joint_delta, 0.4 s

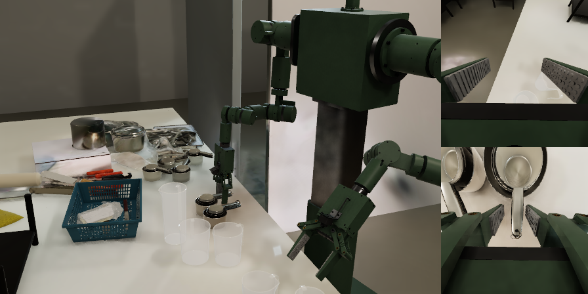R joints 97 -96 60 92 -4 -99 -143, 347 -310 50, 5 -1 -100, -12 -99 0, 41. L joints -82 -66 122 -126 16 70 -43, 584 421 239, 74 2 -68, 1 -100 -1, 85. Torso joints 368. Base. Camera 1219 1086 862, -50 -80 -34, -85 53 0

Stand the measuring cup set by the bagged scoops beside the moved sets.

R503498500518499479500501 B500500500
